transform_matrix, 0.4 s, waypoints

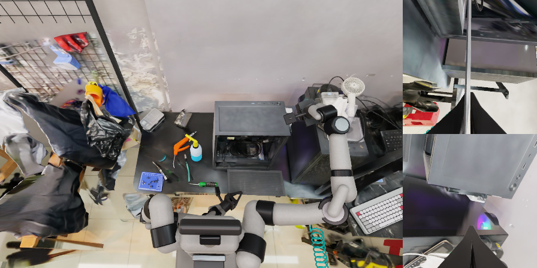R 488 -399 557, 39 7 -92, 86 32 39, 0. L 261 -176 141, 64 -77 -5, 7 0 100, 2. Camera -107 11 1437, 50 2 -87, 2 -100 -2
right matrix: -0.321 0.864 0.388 0.488 0.945 0.319 0.070 -0.399 -0.063 0.389 -0.919 0.557; gripper: 0.000
left matrix: 0.766 0.074 0.639 0.261 0.641 0.001 -0.768 -0.176 -0.058 0.997 -0.046 0.141; gripper: 0.002

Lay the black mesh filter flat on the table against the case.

right matrix: -0.319 0.848 0.424 0.490 0.945 0.320 0.070 -0.399 -0.077 0.423 -0.903 0.574
left matrix: 0.702 0.241 0.671 0.280 0.690 0.005 -0.724 -0.190 -0.177 0.971 -0.163 0.059; gripper: 0.000
